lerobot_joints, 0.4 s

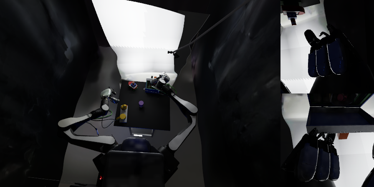R joints 1 -81 84 -59 -65 50, 610 -115 178, 56 68 -47, -65 72 26, 73, tips 38 121 70, 40 22 77, 23 74 5, 38 72 -9, 49 71 -26. L joints 27 -33 37 98 48 -83, 434 222 160, 41 -78 -48, 89 46 1, 57, tips 32 -114 77, 33 -32 79, 17 -76 7, 31 -76 -4, 42 -80 -24. Camera -171 -5 1272, 51 2 -86, 4 -100 0
{"right_j1.pos": 1.4, "right_j2.pos": -81.0, "right_j3.pos": 83.7, "right_j4.pos": -58.5, "right_j5.pos": -64.7, "right_j6.pos": 49.9, "right_grip.pos": 77, "right_thumb_x.pos": 37.5, "right_thumb_y.pos": 121.5, "right_thumb_z.pos": 69.6, "right_index_x.pos": 40.5, "right_index_y.pos": 21.7, "right_index_z.pos": 76.9, "right_middle_x.pos": 23.0, "right_middle_y.pos": 74.3, "right_middle_z.pos": 4.5, "right_ring_x.pos": 38.1, "right_ring_y.pos": 71.8, "right_ring_z.pos": -9.5, "right_little_x.pos": 49.5, "right_little_y.pos": 70.5, "right_little_z.pos": -26.0, "left_j1.pos": 27.3, "left_j2.pos": -32.8, "left_j3.pos": 36.9, "left_j4.pos": 97.5, "left_j5.pos": 48.3, "left_j6.pos": -82.9, "left_grip.pos": 60, "left_thumb_x.pos": 31.6, "left_thumb_y.pos": -113.6, "left_thumb_z.pos": 76.5, "left_index_x.pos": 33.1, "left_index_y.pos": -31.5, "left_index_z.pos": 79.1, "left_middle_x.pos": 17.2, "left_middle_y.pos": -76.4, "left_middle_z.pos": 7.4, "left_ring_x.pos": 31.0, "left_ring_y.pos": -75.6, "left_ring_z.pos": -3.7, "left_little_x.pos": 42.3, "left_little_y.pos": -79.5, "left_little_z.pos": -24.2}

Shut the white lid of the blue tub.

{"right_j1.pos": -6.7, "right_j2.pos": -75.4, "right_j3.pos": 70.5, "right_j4.pos": -63.0, "right_j5.pos": -68.4, "right_j6.pos": 60.7, "right_grip.pos": 84, "right_thumb_x.pos": 37.6, "right_thumb_y.pos": 121.4, "right_thumb_z.pos": 69.6, "right_index_x.pos": 40.5, "right_index_y.pos": 22.0, "right_index_z.pos": 76.8, "right_middle_x.pos": 23.0, "right_middle_y.pos": 74.3, "right_middle_z.pos": 4.5, "right_ring_x.pos": 38.0, "right_ring_y.pos": 71.8, "right_ring_z.pos": -9.5, "right_little_x.pos": 49.5, "right_little_y.pos": 70.5, "right_little_z.pos": -26.0, "left_j1.pos": 27.2, "left_j2.pos": -32.8, "left_j3.pos": 36.9, "left_j4.pos": 97.4, "left_j5.pos": 48.2, "left_j6.pos": -82.8, "left_grip.pos": 67, "left_thumb_x.pos": 31.6, "left_thumb_y.pos": -113.4, "left_thumb_z.pos": 76.5, "left_index_x.pos": 33.2, "left_index_y.pos": -32.2, "left_index_z.pos": 79.0, "left_middle_x.pos": 17.2, "left_middle_y.pos": -76.4, "left_middle_z.pos": 7.4, "left_ring_x.pos": 31.0, "left_ring_y.pos": -75.6, "left_ring_z.pos": -3.7, "left_little_x.pos": 42.3, "left_little_y.pos": -79.5, "left_little_z.pos": -24.2}
